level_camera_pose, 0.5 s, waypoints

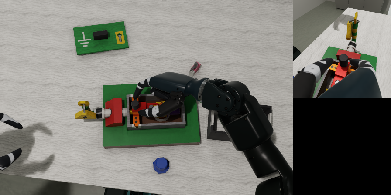R -22 881 293, -80 51 -30, -34 3 94, 30, tips -6 67 200, 0 114 197, -12 80 139, -35 88 135, -57 99 133. L -262 781 187, 88 47 2, -10 16 98, 44, tips -16 74 181, -7 170 173, 5 111 123, 28 117 119, 51 127 115. Camera 1006, 0 94 33, 100 0 0
R495720323420551470466503594030t500500500i500500500m500500500r500500500l500500500 L435695297588547502490516598044t500500500i500500500m500500500r500500500l500500500

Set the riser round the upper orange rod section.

R511710322419555478470495595037i500499500 L435695297588547502490516598048
